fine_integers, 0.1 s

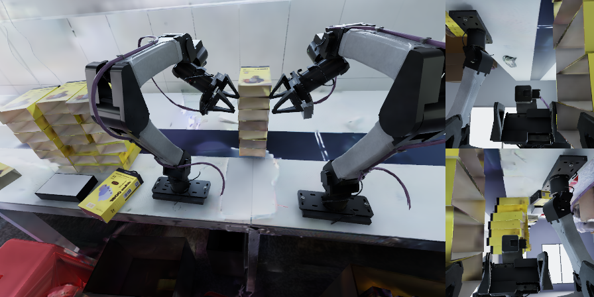R 166 -52 280, -9 81 -58, -100 -9 2, 90. L 161 73 281, -2 -82 -58, 100 -2 -1, 90. Camera -393 -17 572, 74 19 -65, 18 -98 -8
16644,-5221,28006,-17295,15970,9166,8960,16103,7325,28136,16594,16421,-8750,8958

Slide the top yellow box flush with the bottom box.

17291,-4992,28507,-17271,15767,8990,8960,16876,7160,28610,16572,16224,-8581,8960
